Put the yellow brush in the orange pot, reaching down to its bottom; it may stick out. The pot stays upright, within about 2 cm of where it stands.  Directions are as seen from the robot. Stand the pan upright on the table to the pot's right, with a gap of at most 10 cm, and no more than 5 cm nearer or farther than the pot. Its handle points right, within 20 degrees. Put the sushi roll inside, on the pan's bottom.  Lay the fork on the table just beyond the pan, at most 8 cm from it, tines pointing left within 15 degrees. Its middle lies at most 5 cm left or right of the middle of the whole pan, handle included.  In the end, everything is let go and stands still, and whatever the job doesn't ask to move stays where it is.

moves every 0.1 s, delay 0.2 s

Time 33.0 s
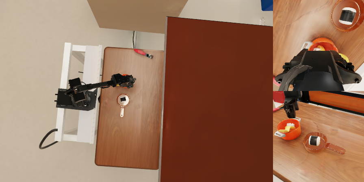C585 R486804287501600500590499543043

R509500539500489501500
R509501539500490501500
R508501539500490501500
R508501539500489501500
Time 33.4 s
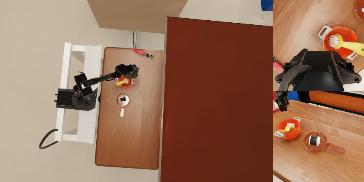C585 R492804303501600500583499556043

R508502539500489501500
R508503539500489501500
R507505540500489501500
R507506539500489501500
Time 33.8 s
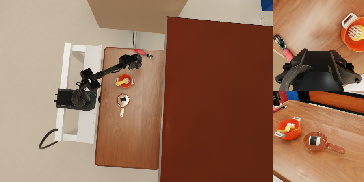C585 R497804316502600499575499566043

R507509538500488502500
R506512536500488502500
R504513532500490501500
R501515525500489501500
